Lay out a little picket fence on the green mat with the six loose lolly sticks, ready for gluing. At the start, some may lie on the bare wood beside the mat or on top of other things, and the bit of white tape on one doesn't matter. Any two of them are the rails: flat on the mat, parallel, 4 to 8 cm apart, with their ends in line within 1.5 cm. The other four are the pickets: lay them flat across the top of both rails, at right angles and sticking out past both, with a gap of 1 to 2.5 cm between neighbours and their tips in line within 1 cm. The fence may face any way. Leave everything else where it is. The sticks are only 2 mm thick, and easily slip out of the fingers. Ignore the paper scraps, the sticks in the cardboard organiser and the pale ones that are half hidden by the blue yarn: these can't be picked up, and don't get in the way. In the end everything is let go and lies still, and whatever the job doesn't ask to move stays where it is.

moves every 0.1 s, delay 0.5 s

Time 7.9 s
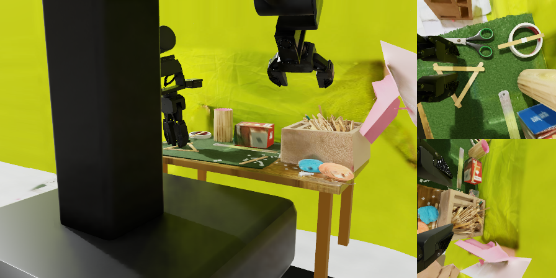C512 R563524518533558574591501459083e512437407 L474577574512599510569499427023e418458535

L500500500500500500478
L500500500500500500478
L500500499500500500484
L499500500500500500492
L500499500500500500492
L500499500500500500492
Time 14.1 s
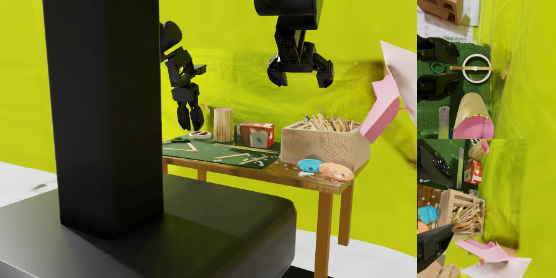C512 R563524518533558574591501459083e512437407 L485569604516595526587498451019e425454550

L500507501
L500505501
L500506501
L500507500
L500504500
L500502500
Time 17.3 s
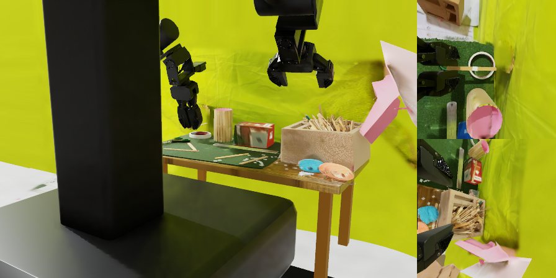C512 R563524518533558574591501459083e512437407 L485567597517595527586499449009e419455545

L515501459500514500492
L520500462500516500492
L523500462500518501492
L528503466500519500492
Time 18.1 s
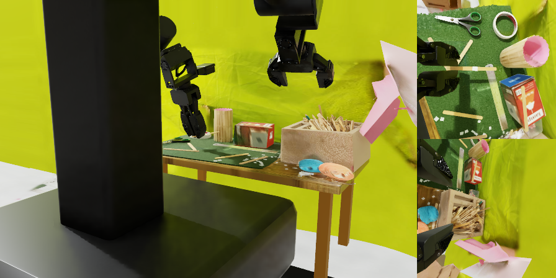C512 R563524518533558574591501459083e512437407 L491567564523595520567500425009e412457535

L500513499
L499508501
L500505500
hold
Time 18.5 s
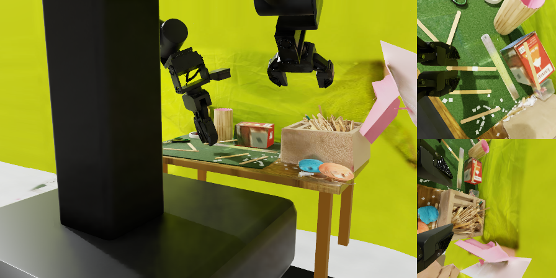C512 R563524518533558574591501459083e512437407 L501571553528595514548499412009e419458537

hold
hold
hold
hold
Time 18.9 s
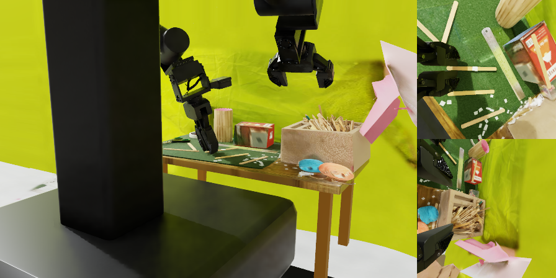C512 R563524518533558574591501459083e512437407 L501576553528595514547499412009e423458536

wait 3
L499498499500501501514
L499496499500501501511
L499489501500499500509
L498485502
L493485508499487503500
L489486514497476505500
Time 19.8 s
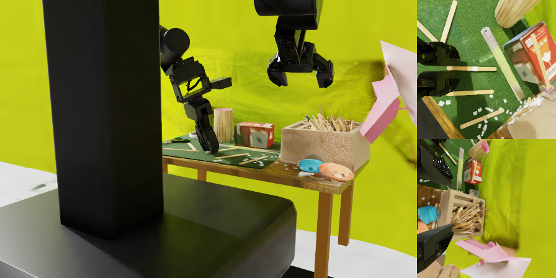C512 R563524518533558574591501459083e512437407 L501577553528595514547499411010e423458536

L489490516495472504500
L488495517494471504500
L486499517494471504500
L486500516494471504500
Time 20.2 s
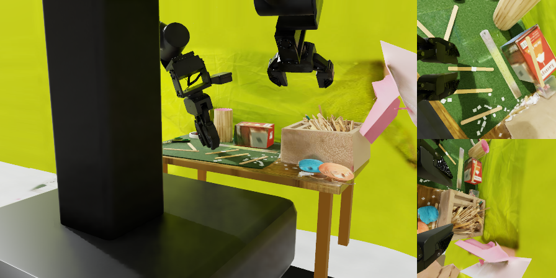C512 R563524518533558574591501459083e512437407 L501572554527595515550500413019e421458536

L486501517493471503500e508501500
L487501517493471502500e506500505
L485500521494471502500
L487500519493471501500
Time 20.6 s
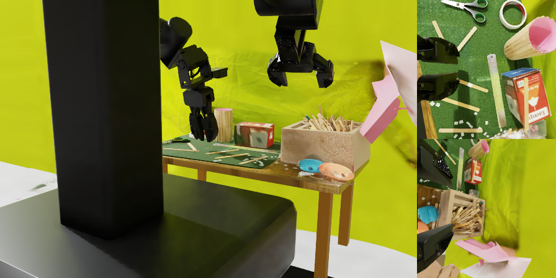C512 R563524518533558574591501459083e512437407 L497569560514598517579499438019e423459531

L487502518493471500500
L486503519493471500500e503499509
L489506514495479500500e500498513
L492509510497488500500
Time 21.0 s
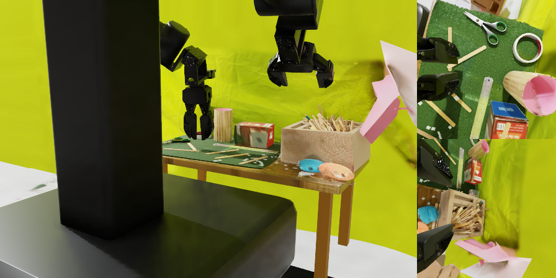C512 R563524518533558574591501459083e512437407 L491569567504599511597499475019e427460530

L497506502498495500500
L499502501
hold
hold
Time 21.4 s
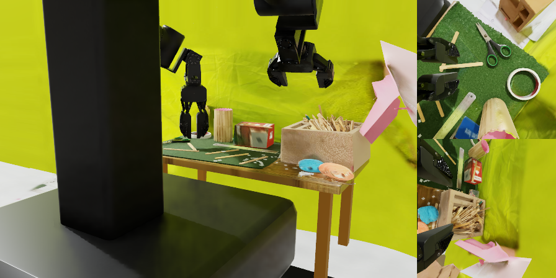C512 R563524518533558574591501459083e512437407 L488569573501600503599498512019e430460530

hold
hold
L500504501
L500507501
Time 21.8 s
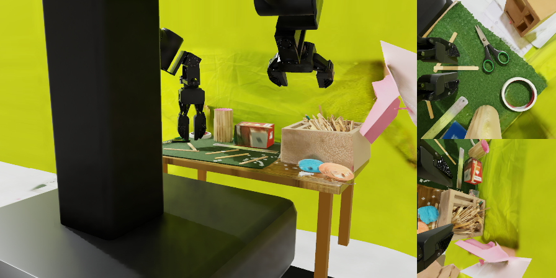C512 R563524518533558574591501459083e512437407 L485572576501600501598499522019e431459533

L499508501500499500500
L500506500
L500506500e497498511
L500506500e497497513
L497506501
L498504500
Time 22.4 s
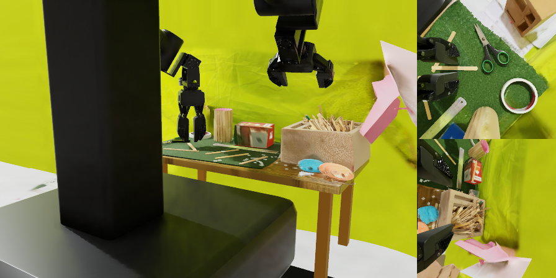C512 R563524518533558574591501459083e512437407 L485574576501600500597499523019e431459534

L499503500
hold
hold
hold
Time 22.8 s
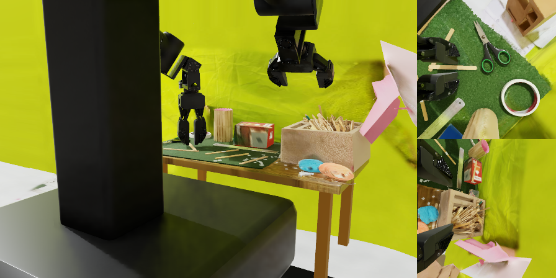C512 R563524518533558574591501459083e512437407 L486576576501600500597499523019e431459537

hold
L500500500500500500481
L500500500500500500481
L500500500500500500487
